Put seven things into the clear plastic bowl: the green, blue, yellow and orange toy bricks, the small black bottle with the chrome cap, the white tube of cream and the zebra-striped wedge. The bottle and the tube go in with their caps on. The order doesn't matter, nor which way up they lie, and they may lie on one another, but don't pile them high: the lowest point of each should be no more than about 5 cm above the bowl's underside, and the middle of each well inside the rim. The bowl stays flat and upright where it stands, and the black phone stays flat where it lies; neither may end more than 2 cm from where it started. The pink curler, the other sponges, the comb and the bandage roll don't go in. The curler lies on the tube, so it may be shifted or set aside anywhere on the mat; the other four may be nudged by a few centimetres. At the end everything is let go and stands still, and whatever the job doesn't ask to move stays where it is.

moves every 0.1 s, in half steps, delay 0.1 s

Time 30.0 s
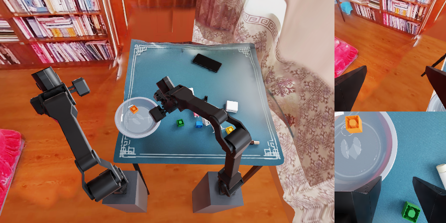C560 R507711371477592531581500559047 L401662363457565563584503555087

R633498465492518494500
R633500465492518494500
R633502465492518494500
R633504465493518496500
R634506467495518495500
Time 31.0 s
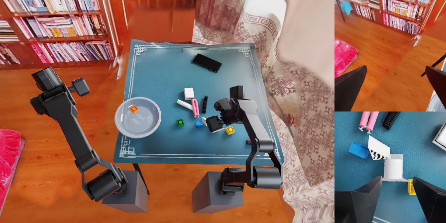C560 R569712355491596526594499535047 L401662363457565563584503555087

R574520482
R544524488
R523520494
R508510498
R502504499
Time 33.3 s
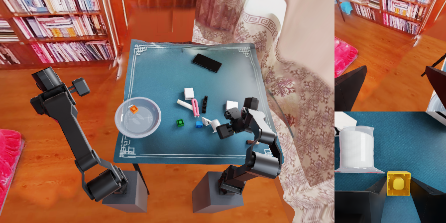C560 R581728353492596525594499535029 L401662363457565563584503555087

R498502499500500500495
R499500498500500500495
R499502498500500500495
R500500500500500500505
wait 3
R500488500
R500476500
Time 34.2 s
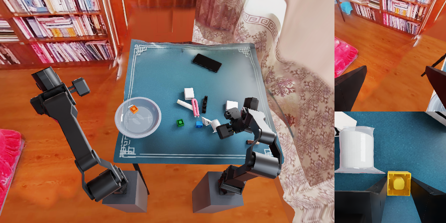C560 R581727353492596525594499535029 L401662363457565563584503555087

R500450500
R501432502
R472432505502498499500
R444442509
R405458509500492500500
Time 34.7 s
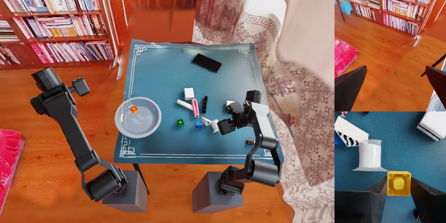C560 R576714354491596525593499536029 L401662363457565563584503555087

R381466513500490500500
R367476513501486502500
R367480514501484502500
R365488513499482502500
R363490514501480502500
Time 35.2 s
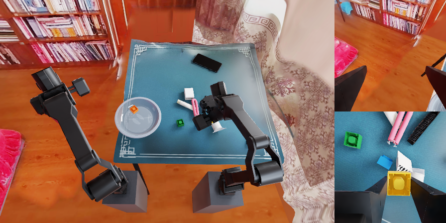C560 R548708357488596524589499547029 L401662363457565563584503555087

R363496514498480501500
R363498516501478502500
R363502514501480502500
R363504514501480502500
R361508516501482502500
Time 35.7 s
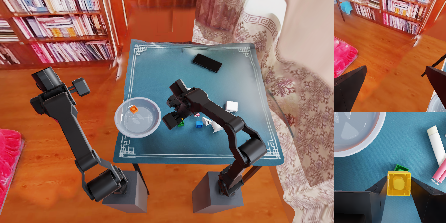C560 R510708361483596521578500563029 L401662363457565563584503555087

R361514514499484502500
R375522512500488500500
R383528510500490500500
R418540509
R444548507
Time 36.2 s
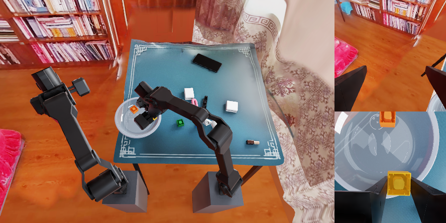C560 R482715363481596519571500571029 L401662363457565563584503555087

R476550504
R492548502
R500534500
R501526504
R498510501
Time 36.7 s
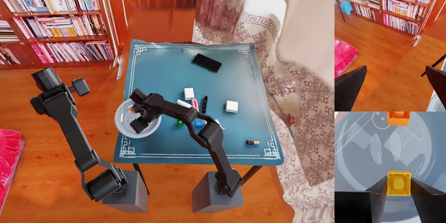C560 R478726363482597518571500571029 L401662363457565563584503555087

hold
R501502502500500500514
R499500502500500500512
R500500500500500500507
hold
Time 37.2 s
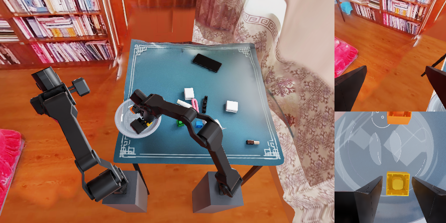C560 R478727364482597518571500571037 L401662363457565563584503555087

hold
hold
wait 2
R500490500
R500476500
R502460499
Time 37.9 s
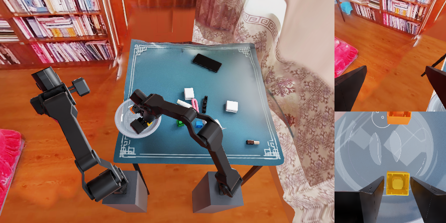C560 R478726363482597518571500571039 L401662363457565563584503555087

R504446499
R533454491500498500495
R561464488500496500495
R595476483499492498500
R612480477500488500500
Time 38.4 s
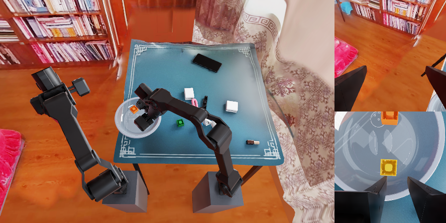C560 R486715362481597518569500572033 L401662363457565563584503555087

R623484474499484498500
R627488473499480498500
R628492474501476498500
R627494473501474498500
R630496474501472496500
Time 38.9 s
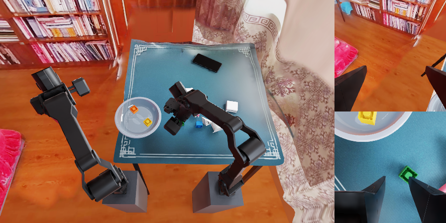C560 R517711356479597514557500582035 L401662363457565563584503555087

R629496472501470496500
R629498472501468498500
R629500472501468498500
R627502473499468496500
R629502472499470496500
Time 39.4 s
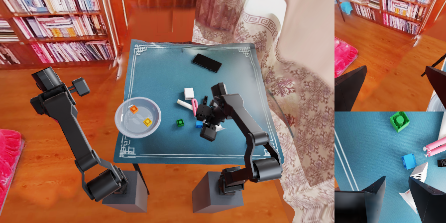C560 R553710348477597507531500595035 L401662363457565563584503555087

R629504472499472496500
R629506472501472498500
R627510473501476498500
R630510474501478498500
R620514476499484498500
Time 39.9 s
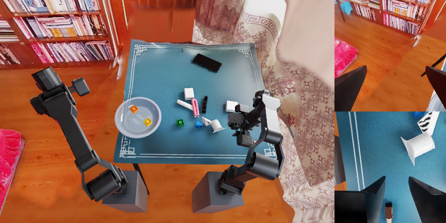C560 R582711342476597503510499599035 L401662363457565563584503555087

R612518477499488498500
R590522480499492498500
R573522485
R542522493
R522518496
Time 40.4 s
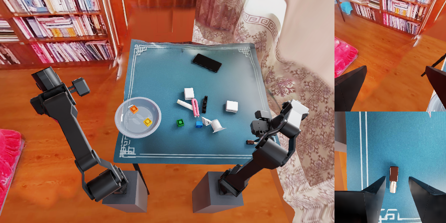C560 R606716337476597502503499600035 L401662363457565563584503555087

R508510498
R502504499
hold
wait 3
R496512499
R494526500500504500500
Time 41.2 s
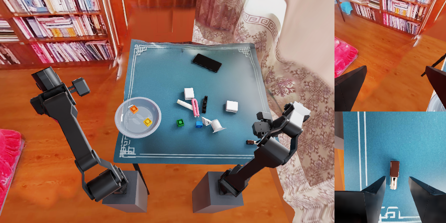C560 R606718337475597502503499600035 L401662363457565563584503555087

R488542501500506500500
R486552504500506500500
R488542501
R492530500
R496514501502502499495
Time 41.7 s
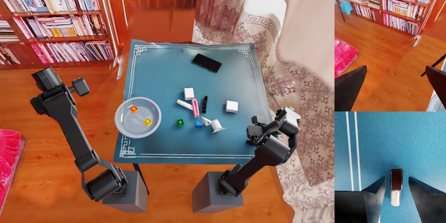C560 R604728337476597502506499600035 L401662363457565563584503555087

R499506502502502499495
R500502500500500500490
R501500502500500500490
R501498502500500500490
R500500500500500500491
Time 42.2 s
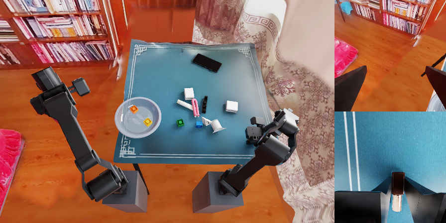C560 R603729337476597502506499600018 L401662363457565563584503555087

R500500500500500500495
R500500500500500500492
R499500498500500500495
R500500500500500500495
R501500502500500500505
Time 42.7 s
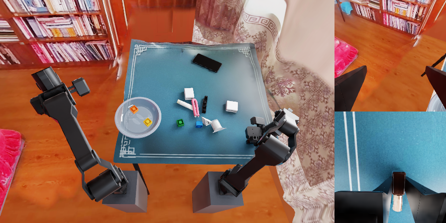C560 R603729337476597502506499600015 L401662363457565563584503555087

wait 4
R500486500
R500474500
R488452503
R475438507
R434438517500504500500
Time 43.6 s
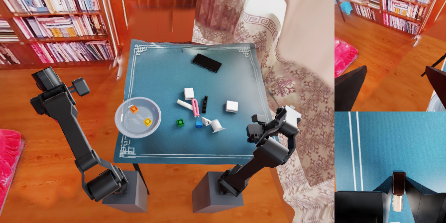C560 R602722338476597502506499600015 L401662363457565563584503555087

R399446525501508502500
R376460531501512504500
R370468534501516504500
R364478534499520504500
R364482534499522504500
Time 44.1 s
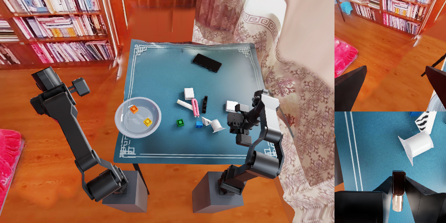C560 R576711345476597504515500599015 L401662363457565563584503555087

R365484536501526504500
R365486536501526504500
R365490536500526506500
R365492538502528506500
R365496536501528504500
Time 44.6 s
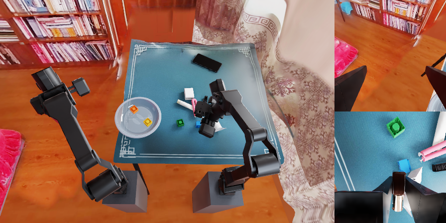C560 R542708354476597510536500593015 L401662363457565563584503555087

R363498536499528504500
R363500536500528506500
R365502536500528506500
R367506537501526504500
R365508538501522504500
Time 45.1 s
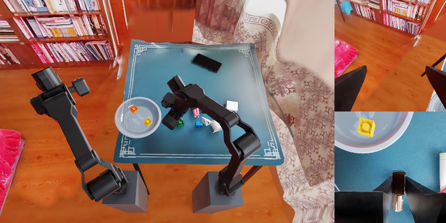C560 R508709363477596516558500582015 L401662363457565563584503555087

R365512536501520504500
R365516536501518502500
R374520533501514502500
R386526530500508500500
R417536522
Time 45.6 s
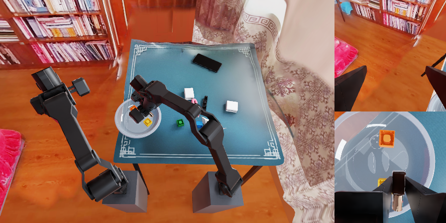C560 R475714372479595521569500572015 L401662363457565563584503555087

R446544514500504500500
R475550509
R492550502
R499540498
R500526500
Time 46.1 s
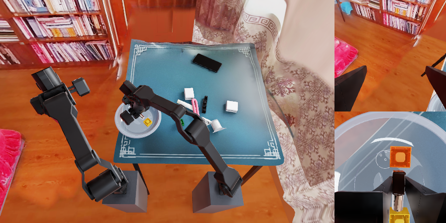C560 R466725374479596521571500570015 L401662363457565563584503555087

R500512500
R500506500
R500504500500498500514
R500500500500498500512
R500500500500500500507
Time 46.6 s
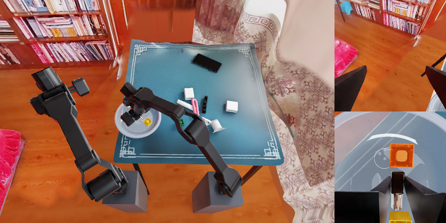C560 R466728374479596521571500571025 L401662363457565563584503555087

hold
hold
hold
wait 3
R500490500
R500478500
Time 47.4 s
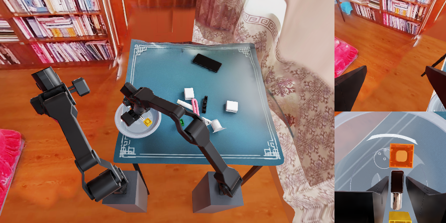C560 R466727374479595521571500571026 L401662363457565563584503555087

R502458499
R503442497
R533446491500504500514
R560458486498508501514
R594472481498522501506
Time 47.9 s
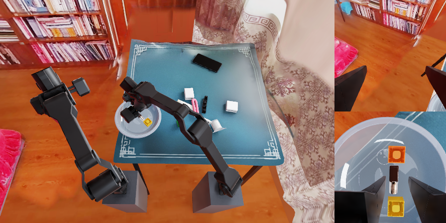C560 R469717373480596521572500570038 L401662363457565563584503555087

R615478472498532501500
R626484469498542501500
R629490470498548499500
R629496470498552499500
R631498470496556501500
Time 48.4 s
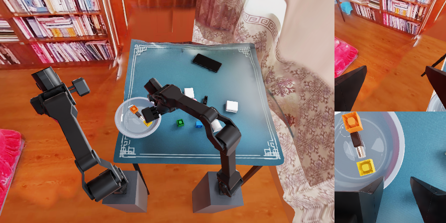C560 R498711367488596526590500543040 L401662363457565563584503555087

R631502470498554501500
R631506470498550501500
R622514470498540501500
R615518472498530501500
R589518478500518500500
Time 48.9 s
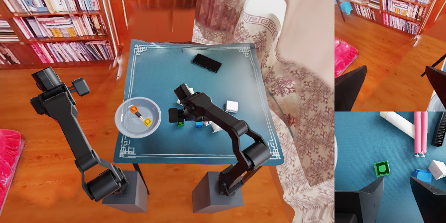C560 R530712359499596527600500503040 L401662363457565563584503555087

R568522482500510500500
R539522490
R519520495
R505512497
R504504499
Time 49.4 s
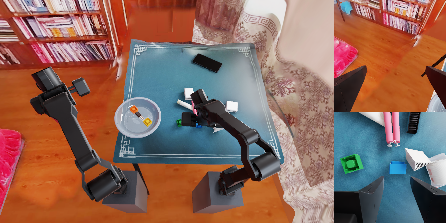C560 R542716356501596527600500496040 L401662363457565563584503555087

hold
hold
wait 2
R499510504
R502522508
R503538512498502501500
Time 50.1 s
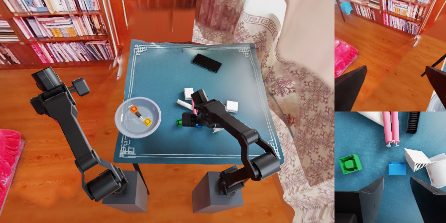C560 R543717357501596528600500496040 L401662363457565563584503555087

R504546514
R501538510
R502528506
R499514504500500500495
R501506502500500500495
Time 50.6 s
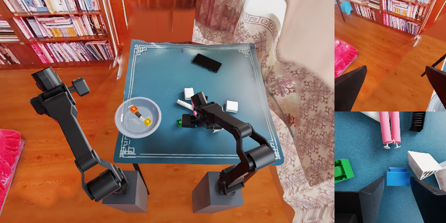C560 R543726359501596527600501495039 L401662363457565563584503555087

R500500500500500500490
R500502500500500500490
R500500500500500500490
R501500498499500498490
R500502500500500500490
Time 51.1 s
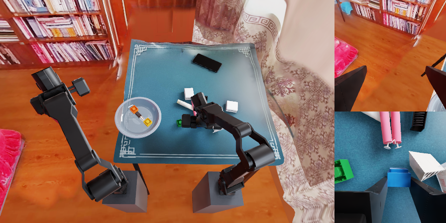C560 R543726359500596527600501495029 L401662363457565563584503555087

R500502500500500500495
R501502498499500498495
R500500500500500500495
R500500500500500500505
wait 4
R500490500
R500478500
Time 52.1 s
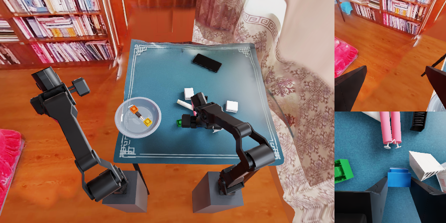C560 R543726359501596527600501495028 L401662363457565563584503555087

R499446502
R499424502
R482426501502496501500
R463438500502494501500
R423454498502484499500
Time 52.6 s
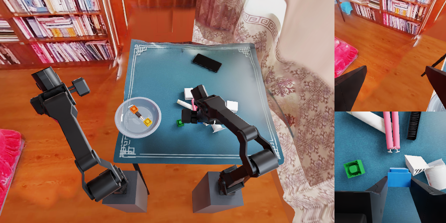C560 R540711359500596527600501498028 L401662363457565563584503555087

R393464495500474500500
R369478491500460500500
R365484490500452500500
R359492492502446499500
R360496494502444499500
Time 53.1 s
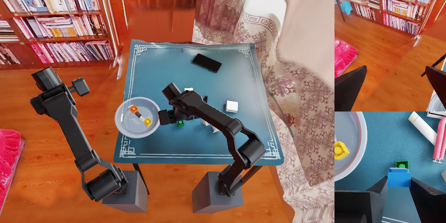C560 R512707358493596526596500527028 L401662363457565563584503555087

R361506491500444500500
R359510492500446500500
R367520490500456500500
R376526492501466502500
R412540496501480502500
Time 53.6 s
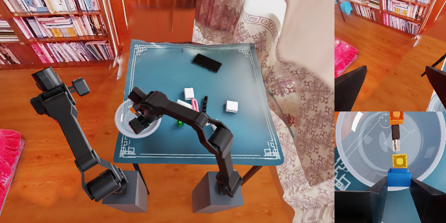C560 R478711355483597520576500565028 L401662363457565563584503555087

R442548499500490500500
R473552501
R490548501
R498534501
R498524501
